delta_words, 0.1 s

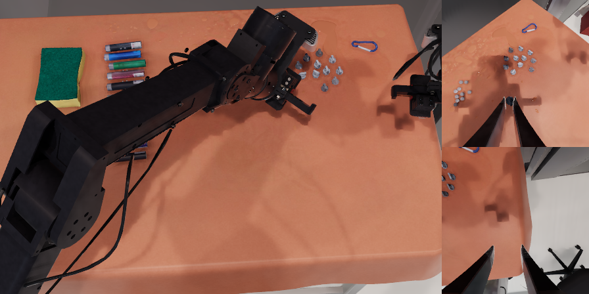R 315 751 395, 3 99 13, 100 -2 -8, 37. L 91 794 476, 39 81 44, 76 -2 -65, 11. Camera 850, 0 91 42, 100 0 0

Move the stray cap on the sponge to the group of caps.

R right 17 up 3 near 11 tipaway 1 cw 2 tipleft 1 open 3 L right 25 down 8 near 2 tipaway 1 cw 3 tipleft 1 close 11
